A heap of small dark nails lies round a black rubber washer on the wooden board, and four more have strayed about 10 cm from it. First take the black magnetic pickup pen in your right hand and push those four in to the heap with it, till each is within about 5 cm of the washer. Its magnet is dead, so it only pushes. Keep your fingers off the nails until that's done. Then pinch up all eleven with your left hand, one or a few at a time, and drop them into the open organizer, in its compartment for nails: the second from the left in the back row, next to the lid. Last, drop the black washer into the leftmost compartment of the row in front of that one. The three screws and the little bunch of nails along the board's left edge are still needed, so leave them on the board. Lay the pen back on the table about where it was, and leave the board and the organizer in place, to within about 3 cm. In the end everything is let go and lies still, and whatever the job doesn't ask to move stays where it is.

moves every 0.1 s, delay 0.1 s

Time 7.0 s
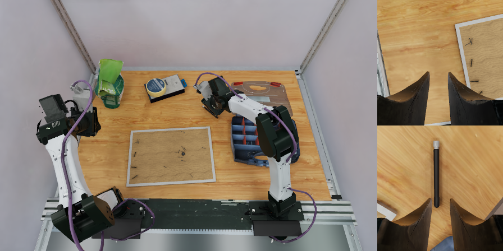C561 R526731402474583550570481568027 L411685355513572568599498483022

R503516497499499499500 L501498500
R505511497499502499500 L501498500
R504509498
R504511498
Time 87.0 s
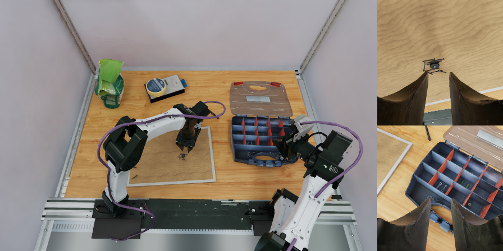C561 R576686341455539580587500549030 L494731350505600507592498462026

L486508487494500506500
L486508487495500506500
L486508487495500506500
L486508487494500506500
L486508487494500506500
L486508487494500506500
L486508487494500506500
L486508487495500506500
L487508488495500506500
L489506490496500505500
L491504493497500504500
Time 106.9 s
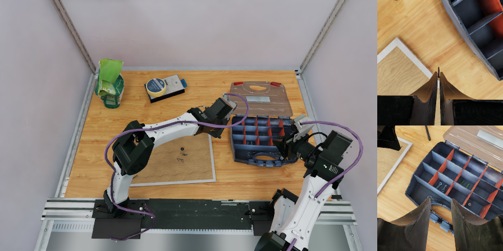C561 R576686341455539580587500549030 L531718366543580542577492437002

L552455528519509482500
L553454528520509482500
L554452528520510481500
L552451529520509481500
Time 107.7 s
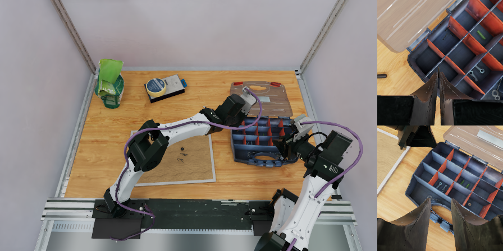C561 R576686341455539580587500549030 L555712377565558550563497422002

L532476519511503490500
L523482516507501492500
L522479516507500490500
L523471518508499487500
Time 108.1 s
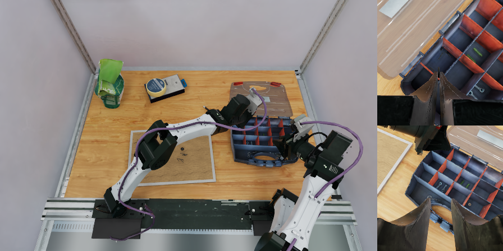C561 R576686341455539580587500549030 L562715380568554550559499419002

L525463519510498484500
L525458519510498484500
L519460514509499486500
L515463511507501489500
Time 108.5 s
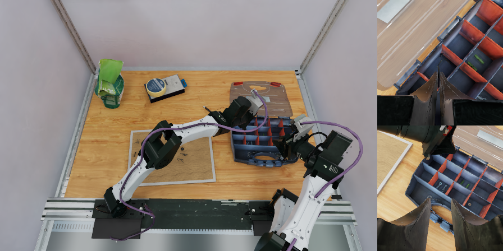C561 R576686341455539580587500549030 L566718382570550551559499419002

L511467508506501491500
L509471507506502493500
L509474505506503493500
L509474505505503493500
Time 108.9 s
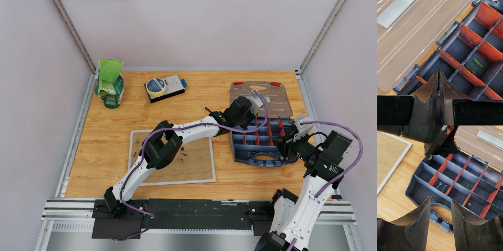C561 R576686341455539580587500549030 L567717382571548551558499419002

L509474506505502493500
L507475506505501493500
L507475507505501493500
L507475507504500493500
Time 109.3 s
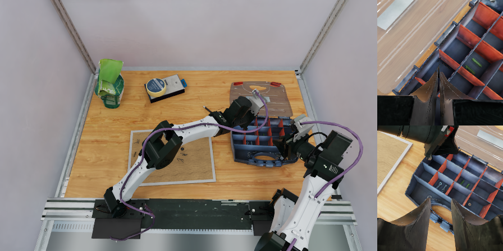C561 R576686341455539580587500549030 L567717382572548550557500418002

L507475507504500493500
L507476506504500493500
L507475506504500493500
L507476507504500493500
L507476506504500493500
L507475506504500493500
L506476507504500493500
L507476507504500493500
L507476506504500493500
L507475506504500493500
L506476506504500493500
L506475507504500493500
L507476507504500493500
L506476506504500493500
L506476506504500493500
L507476506504500493500
L506476506504500493500
L506476506504500493500
L506476506504500493500
L506476506504500494500
L506476506504500494500
L506478506503500494500
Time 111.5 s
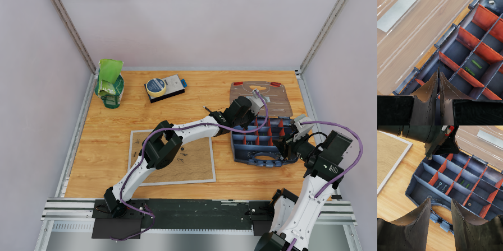C561 R576686341455539580587500549030 L568716382573547550557500418002

L505478506503500494500
L505478506503500494518
L505478506503500494518
L505478506503500494514
L505478506503500495500
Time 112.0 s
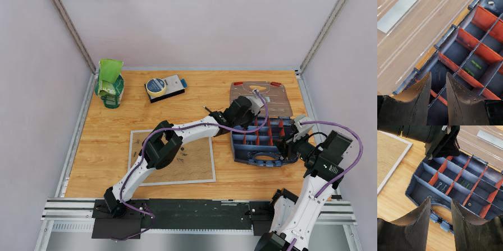C561 R576686341455539580587500549030 L568716382573546550556500417018

L505479505503500495500
L504480505503500495500
L504480505503500495500
L488480506500499500500
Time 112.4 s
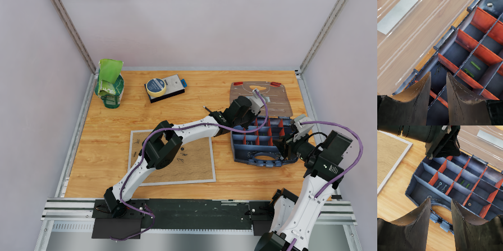C561 R576686341455539580587500549030 L568715382574546550556500417019

L473481506497499506500
L472482504497499506500
L463476496496502510500
L456468491497505511500
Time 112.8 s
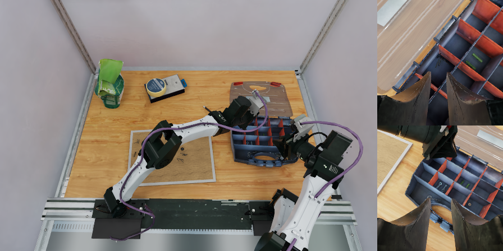C561 R576686341455539580587500549030 L565718381571552548555501417019

L459466490498506510500
L457466486498508511500
L455471483497509512500
L455479481496509514500
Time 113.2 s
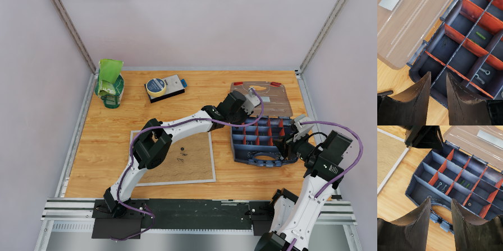C561 R576686341455539580587500549030 L556713378568560542550504413019

L451484479495509516500
L449485478495510516500
L452487479495509515500
L449488478495510516500
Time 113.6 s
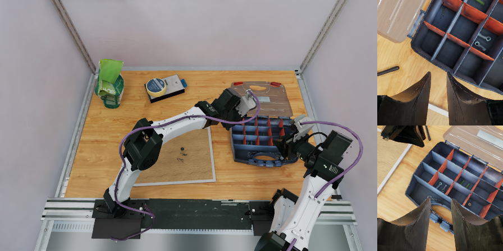C561 R576686341455539580587500549030 L545711372562571533541507409019

L448489478495510516500
L451491478495509515500
L448494478494509516500
L447496478495509517500
